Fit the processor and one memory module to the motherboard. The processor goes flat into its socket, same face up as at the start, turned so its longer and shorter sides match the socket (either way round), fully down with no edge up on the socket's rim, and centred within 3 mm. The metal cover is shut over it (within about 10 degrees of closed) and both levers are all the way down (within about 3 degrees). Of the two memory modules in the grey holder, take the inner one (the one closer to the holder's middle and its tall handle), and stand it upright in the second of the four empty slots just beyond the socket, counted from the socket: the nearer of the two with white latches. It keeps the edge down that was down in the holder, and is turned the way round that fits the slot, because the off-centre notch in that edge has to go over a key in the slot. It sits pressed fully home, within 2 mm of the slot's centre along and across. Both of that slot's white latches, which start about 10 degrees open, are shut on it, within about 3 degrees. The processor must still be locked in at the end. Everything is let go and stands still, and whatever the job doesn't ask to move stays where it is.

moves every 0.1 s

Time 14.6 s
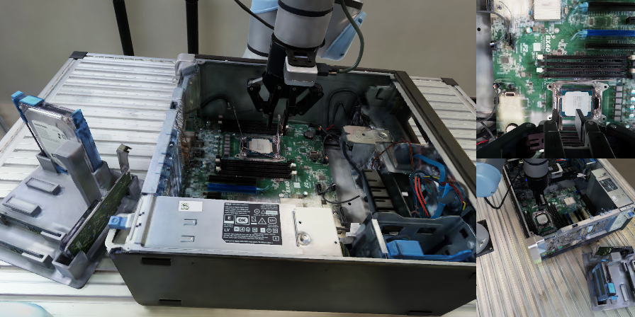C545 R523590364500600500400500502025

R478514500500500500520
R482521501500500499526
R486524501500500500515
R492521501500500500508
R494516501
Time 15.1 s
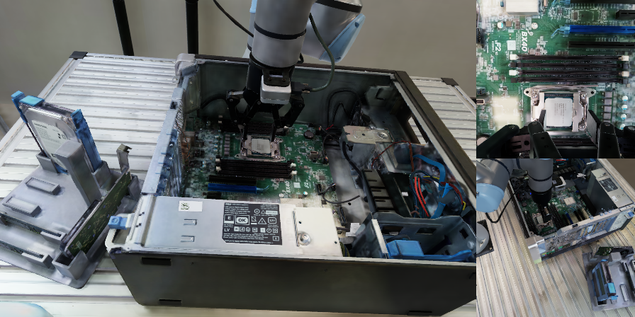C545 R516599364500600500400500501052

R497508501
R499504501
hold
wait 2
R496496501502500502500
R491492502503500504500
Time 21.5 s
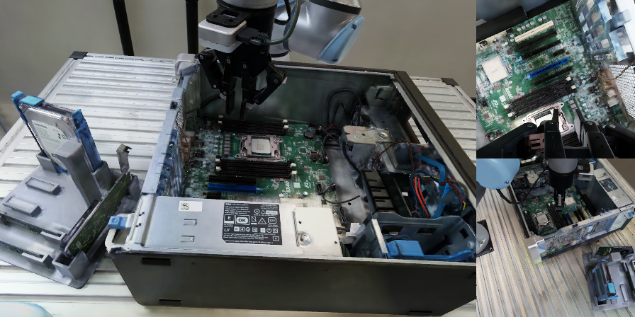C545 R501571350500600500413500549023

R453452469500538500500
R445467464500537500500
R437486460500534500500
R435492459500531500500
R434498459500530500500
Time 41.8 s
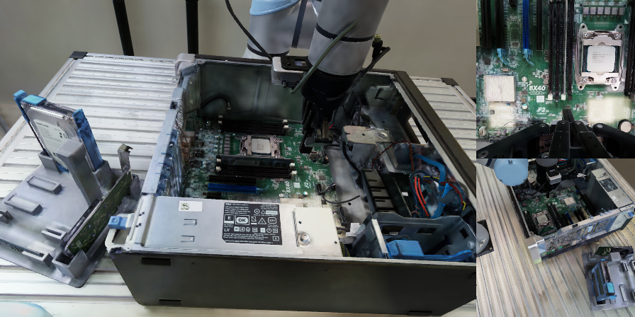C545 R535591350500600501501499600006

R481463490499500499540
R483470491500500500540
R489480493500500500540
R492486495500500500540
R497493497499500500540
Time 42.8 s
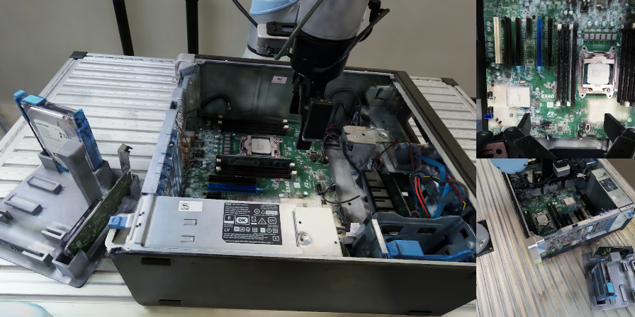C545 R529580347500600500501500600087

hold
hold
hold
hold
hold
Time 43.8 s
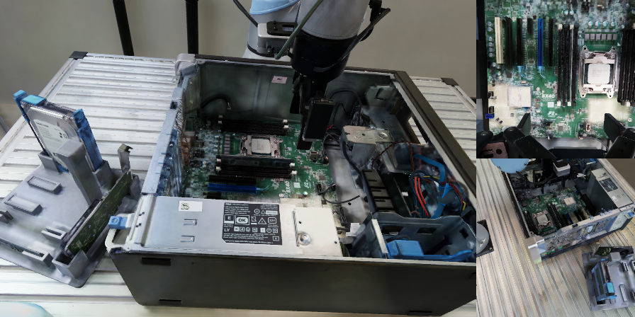C545 R529579346500600500501500600087

done
